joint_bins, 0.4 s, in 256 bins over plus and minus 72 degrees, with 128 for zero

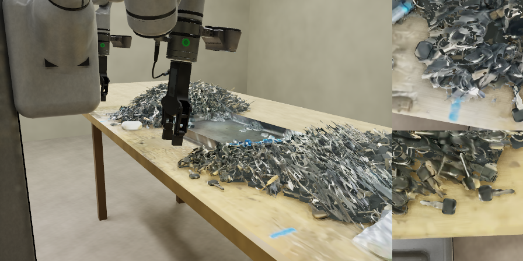R joints 12 69 -80 -127 -91 -123 227, 138 -329 118, -14 0 -99, -2 -100 0, 39. L joints -13 -67 89 127 98 113 -242, 164 317 98, -9 -1 -100, 18 -98 -1, 39. Camera -143 -946 298, 46 85 -25, 88 -47 0

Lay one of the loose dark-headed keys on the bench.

128 128 128 128 128 128 128 147 127 108 152 126 163 118 104 147
